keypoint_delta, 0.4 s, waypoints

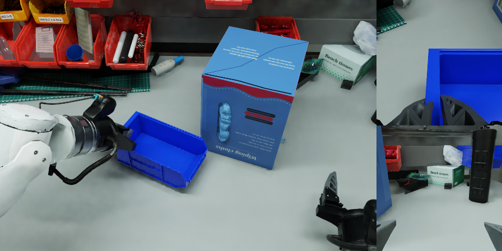R 328 559 347, 24 9 97, 97 3 -25, 76. L -137 586 493, 35 68 65, 88 0 -47, 3. Camera 647, 0 75 66, 100 0 0

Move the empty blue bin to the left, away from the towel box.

L501482501497499503505499499
